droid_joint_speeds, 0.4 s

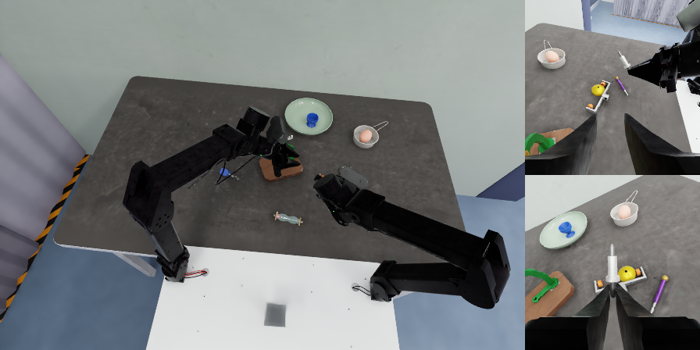R joints 52 67 44 -31 49 66, 276 -174 149, 79 -18 -58, -38 -89 -25, 6. L joints -32 92 75 -25 40 28, 308 -24 204, 10 -84 -54, -98 -17 8, 29. Camera -181 40 911, 52 3 -86, 9 -100 1

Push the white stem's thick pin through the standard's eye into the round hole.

[0.30, -0.08, -0.37, 0.92, 0.27, -0.75, 1.00, 0.00, 0.27, 0.26, -0.04, 0.42, -0.45, 0.67]
